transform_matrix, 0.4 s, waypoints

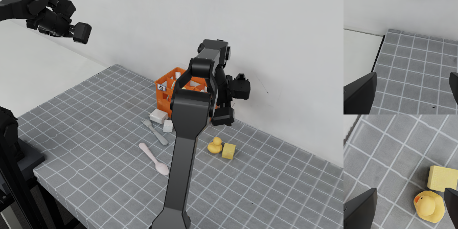R 466 -183 122, 25 -26 -93, -87 -49 -10, 56. L 379 370 259, 72 13 -68, 19 -98 0, 60. Camera -232 -491 737, 62 47 -63, 60 -80 0
right matrix: 0.435 -0.865 0.250 0.466 -0.831 -0.492 -0.258 -0.183 0.346 -0.095 -0.933 0.122; gripper: 0.056
left matrix: 0.669 0.186 0.720 0.379 0.130 -0.983 0.133 0.370 0.732 0.005 -0.681 0.259; gripper: 0.060

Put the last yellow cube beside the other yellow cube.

right matrix: 0.250 -0.964 0.088 0.433 -0.903 -0.265 -0.339 -0.214 0.351 0.006 -0.937 0.072
left matrix: 0.667 0.186 0.721 0.379 0.132 -0.982 0.132 0.370 0.733 0.008 -0.680 0.260
